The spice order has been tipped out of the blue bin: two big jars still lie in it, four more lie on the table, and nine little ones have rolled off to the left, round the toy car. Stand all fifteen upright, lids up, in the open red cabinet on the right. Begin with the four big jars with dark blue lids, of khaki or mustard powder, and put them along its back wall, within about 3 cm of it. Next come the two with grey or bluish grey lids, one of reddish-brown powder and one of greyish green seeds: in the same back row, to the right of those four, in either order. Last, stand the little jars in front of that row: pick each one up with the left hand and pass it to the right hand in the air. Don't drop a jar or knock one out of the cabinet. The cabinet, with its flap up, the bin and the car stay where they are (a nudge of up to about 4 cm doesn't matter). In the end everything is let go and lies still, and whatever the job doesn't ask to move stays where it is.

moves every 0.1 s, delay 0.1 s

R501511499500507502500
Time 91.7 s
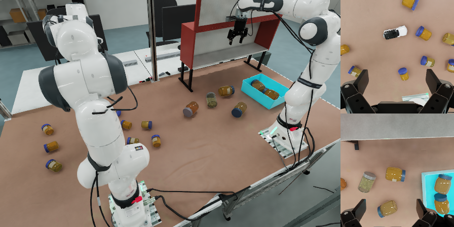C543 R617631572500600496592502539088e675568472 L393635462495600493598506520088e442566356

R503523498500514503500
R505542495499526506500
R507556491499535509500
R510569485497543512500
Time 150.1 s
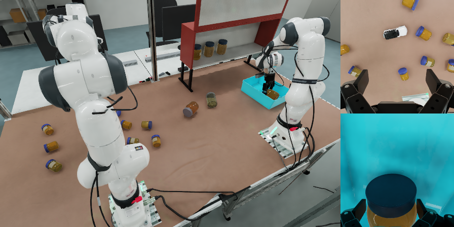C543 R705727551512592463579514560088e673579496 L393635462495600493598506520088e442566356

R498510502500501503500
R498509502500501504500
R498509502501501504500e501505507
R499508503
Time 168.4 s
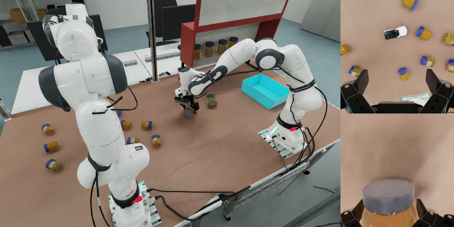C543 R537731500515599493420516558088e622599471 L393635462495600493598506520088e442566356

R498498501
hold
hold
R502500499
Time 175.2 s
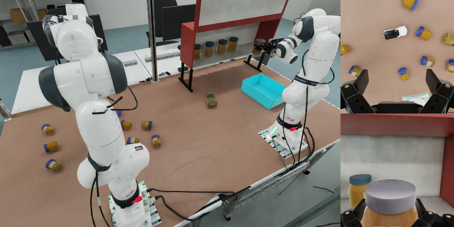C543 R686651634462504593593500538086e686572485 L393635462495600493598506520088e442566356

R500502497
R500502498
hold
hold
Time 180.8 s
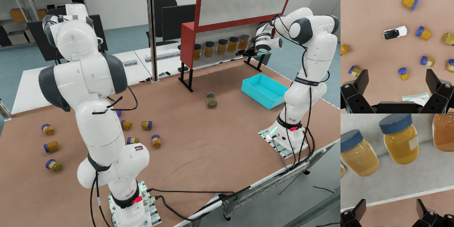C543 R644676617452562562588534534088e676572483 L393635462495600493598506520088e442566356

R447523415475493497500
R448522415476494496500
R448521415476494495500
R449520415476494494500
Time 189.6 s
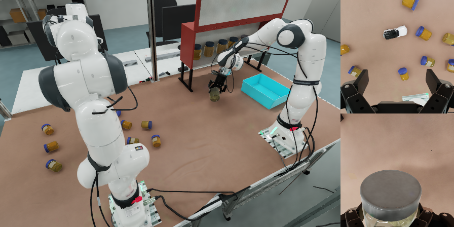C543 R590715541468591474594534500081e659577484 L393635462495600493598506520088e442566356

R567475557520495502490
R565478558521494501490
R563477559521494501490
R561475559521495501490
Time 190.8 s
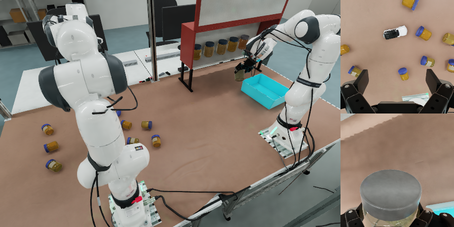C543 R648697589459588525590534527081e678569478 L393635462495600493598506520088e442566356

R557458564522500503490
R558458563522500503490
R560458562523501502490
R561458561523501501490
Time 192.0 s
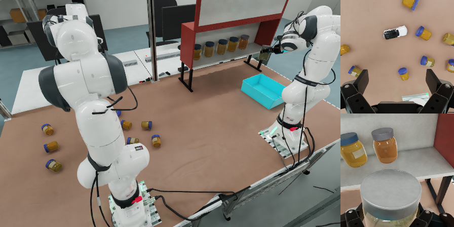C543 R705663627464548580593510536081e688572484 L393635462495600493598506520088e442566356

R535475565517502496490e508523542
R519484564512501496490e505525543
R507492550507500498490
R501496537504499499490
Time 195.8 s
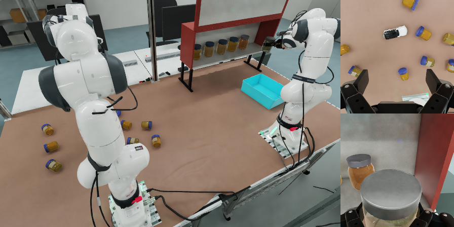C543 R712655648466534588593500536081e690579498 L393635462495600493598506520088e442566356

R482510569501500496490
R482515578500501496490
R483518582499502497490
R483519583499502497490
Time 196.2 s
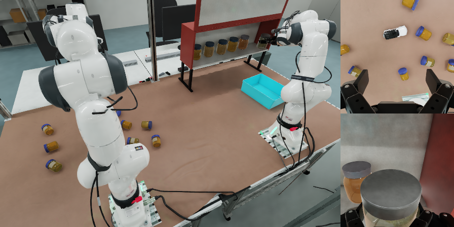C543 R704654663465533588592495538081e687587506 L393635462495600493598506520088e442566356

R484518581499502498490
R485518579498502498490
R488521569498502498490
R492524559498502498490
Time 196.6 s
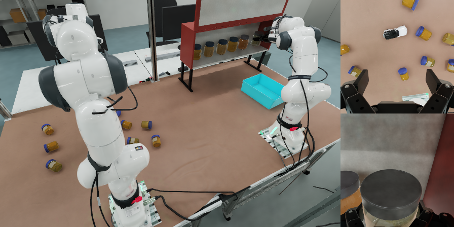C543 R698656682465533588592495539081e685601519 L393635462495600493598506520088e442566356

R497526543498502498490
R502526530498502498490
R507524520498503499490
R509521514498503499490
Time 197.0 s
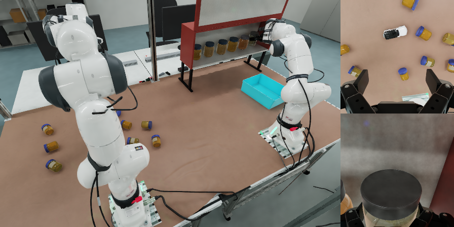C543 R694661691465533588592494539081e685612525 L393635462495600493598506520088e442566356

R510516511498503499490
R510512509498503499490
R509511508498502499490
R508511508
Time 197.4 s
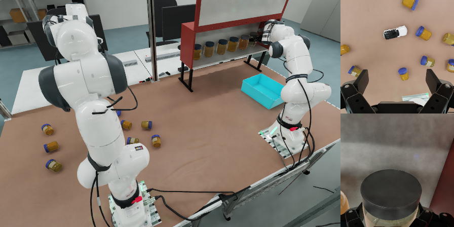C543 R695662692465533588592494539081e685615526 L393635462495600493598506520088e442566356

R508512507498502500490
R508512507498502500490
R507511507498502500514 L490507499500498500500
R504506507499502500508 L480514499500496500500
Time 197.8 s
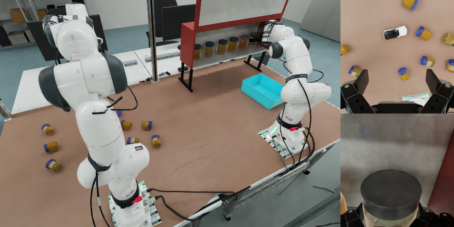C543 R696664692466534588592494538081e685616527 L393635462495600493598506520088e442566356

R504503499499501499508 L463526498500492500500
R505500490500500499506 L449537498500489500500
R509494473 L436548498500486501500
R513488458 L429555497500484501500
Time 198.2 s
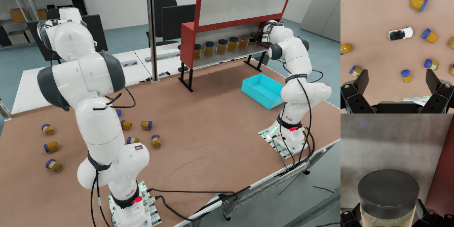C543 R698664693468534588593494537088e686617527 L383640461496600492596506526088e439567359

R499482433497497499500 L426558497500483501500
R481477413496493499500 L426558497501482501500
R449478399493488498500 L427557498501482501500
R422484389491484497500 L427554500502483500500
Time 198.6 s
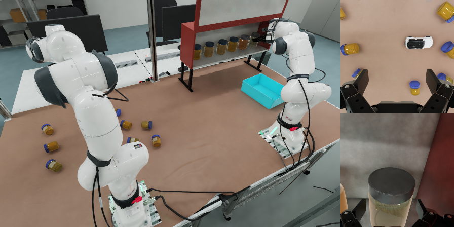C543 R702658681468537587592491538088e685602519 L358660458496600492590507543088e430572367

R403492385489481495500 L428553502502483499500
R396498384489479494500 L427552504503483499500
R399502385489479494500 L425553504504483499500
R404503387490479495500 L423553504504484499500
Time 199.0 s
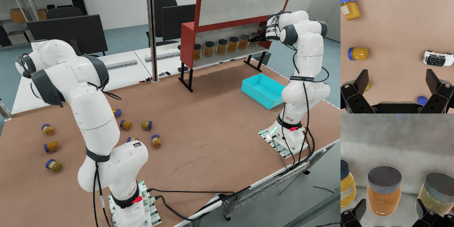C543 R675653658457547577584489554088e680583502 L336676455497600492582506556088e419580375

R409503389491479496500 L422552503504484499500
R411502390491479497500 L420551503504484499500
R413501390492479497500 L421552503505485500500
R413500390492479497500 L421554504505485500500
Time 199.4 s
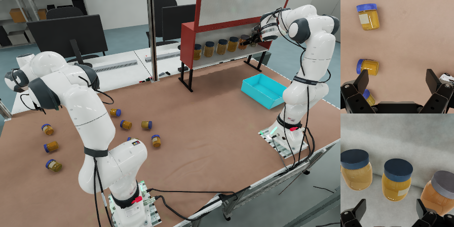C543 R649652635445555563571490570088e679573486 L314691452499600495573504568088e406593382

R414499389493479498500 L432557505505487500500
R416499389494479498500 L442559506504489500500
R418499389495478499500 L460554509503492500500
R420500390495478499500 L474548511503494500500
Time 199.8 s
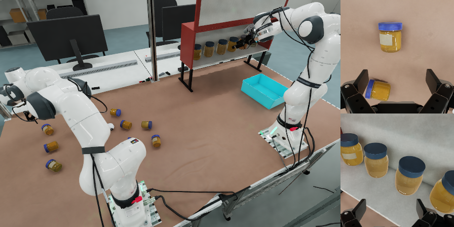C543 R623650612435559549556492583088e680568473 L297708450501600497566502575088e394608386

R422500389495478500500 L485529513503496500500
R423500389495477501500 L492513512503497501500
R425501389496477501500 L495501510502497501500
R427501389496477501500 L497496508502497500500
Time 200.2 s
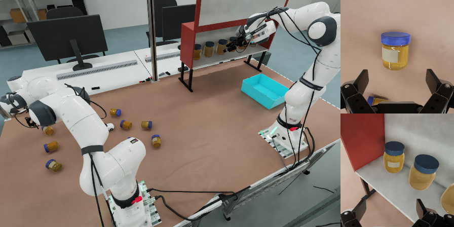C543 R601647591428560535540495591088e681566464 L294717451500600498565501576088e390617388

R429501389496477502500 L498496507502497500500
R430501390496477502500 L499498505
R432500391497478503500 L501501504
R433499392497479504500 L501502502
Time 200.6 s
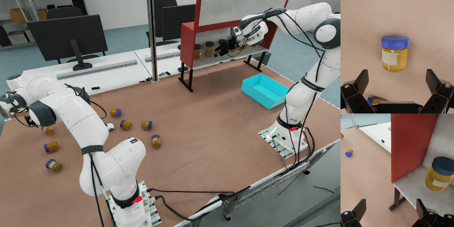C543 R576645566421559518520497598088e681565458 L293715453499600499564501577088e390617388

R434499392497479506500 L501502501
R434498393497479507500 L500502501
R434497397497480508500
R432496401499480509500
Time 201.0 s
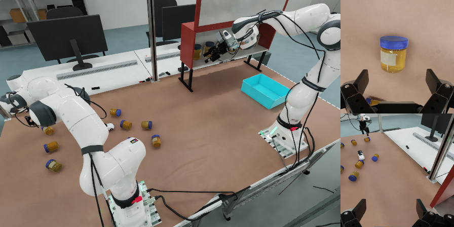C543 R550643536417556499499501600088e678565456 L293716453500600500563500578088e390618388

R431499410499482509500
R429503418499483508500
R437509437500487506500
R445512452500491505500
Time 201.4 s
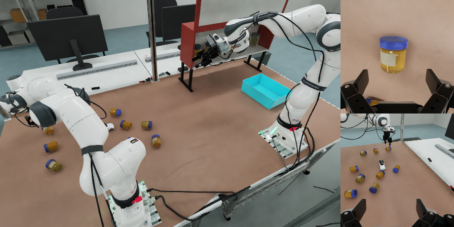C543 R532640515415550486484501599088e674565456 L293716453500600500563500578088e390618388

R465513470500495504500
R482511480500497503500
R495509486501498502500
R501506487501498502500
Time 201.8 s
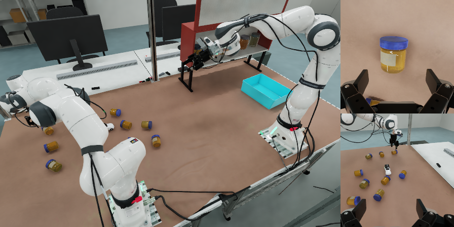C543 R520642509414548482480502598088e667567461 L293716453500600500563500578088e390618388

R504504485501498502500
R505505484501498502500
R505506484
R506506486
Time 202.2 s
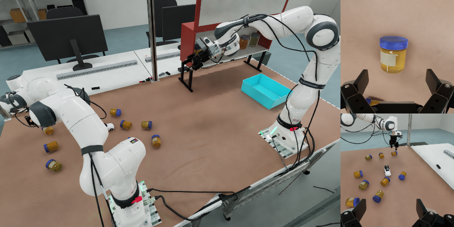C543 R519642507414547481479501598088e666567461 L293716453500600500563500578088e390618388

R506503491
R506499496
R505496499
R504495500
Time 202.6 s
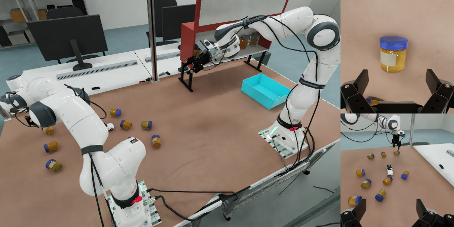C543 R520644505414547480478501598088e667567461 L293716453500600500563500578088e390618388

R503497500
R502499501
hold
R499502502
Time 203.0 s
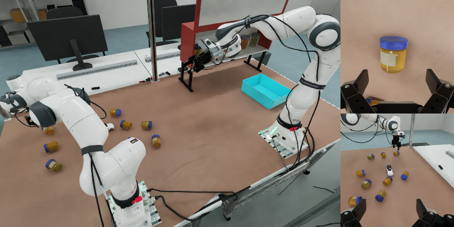C543 R521643505414547481478500598088e668567460 L293716453500600500563500578088e389619388

R499502502
R499501502
R499501502
R499501502
R499501502
R499501502
R498501501
R498501501
R498501500
R498501500
R498501500 L501511498
R498501500 L501523497
R498501500 L501536497
L500546498
R498499500 L498544501
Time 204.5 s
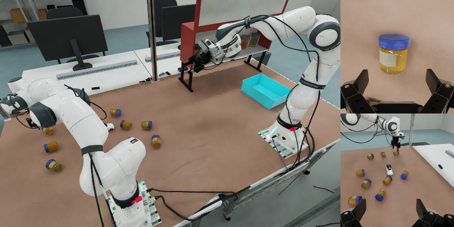C543 R521643505414547481478500598088e668567460 L294723452501600498563500578088e389621388

R498499500 L497539502
R498498500 L497526503
R498498500 L495514504
R498498500 L495505504
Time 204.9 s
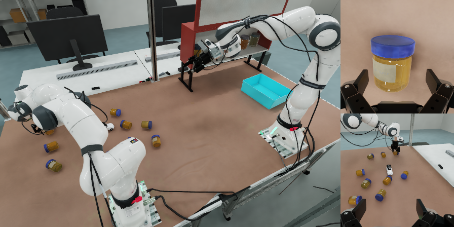C543 R521643505414547481478500598088e668567460 L295733451502600498563501578088e388625389

L494500505
L494499505
L494499504
L494499504
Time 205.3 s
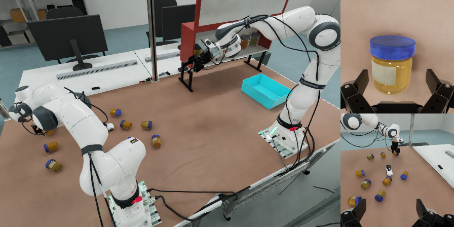C543 R521643505414547481478500598088e668567460 L295733451501600498563501578088e388625389

L496500504
L497500503502500500460
L499500502501500500460
L499500501501500500460
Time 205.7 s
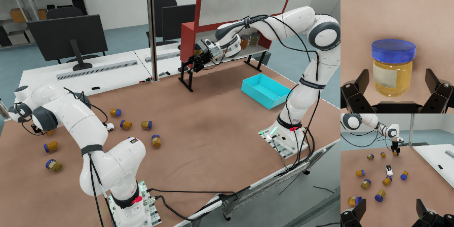C543 R521643505414547481478500598088e668567460 L294733452500600499562500578079e388625389

L500500501500500500460
L500500501500500500460
L500498501500501500460
L500488501500501500460
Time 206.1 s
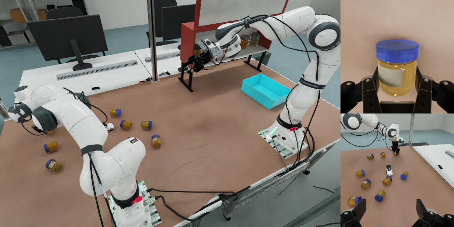C543 R520643505414547481478500598088e668567460 L293733452500600500562500578053e388625389

L500478500500500500460
L509463501500502499490
L520450501501505497490
L548446504502512492490
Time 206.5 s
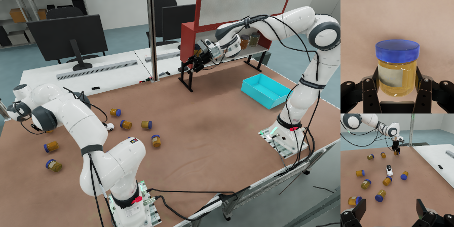C543 R520643505414547481478500598088e668567460 L293729454499600501563499577053e388623389

L575448505504517488490
L596453505506521486490
L607458502507523485490
L612461498507524485490
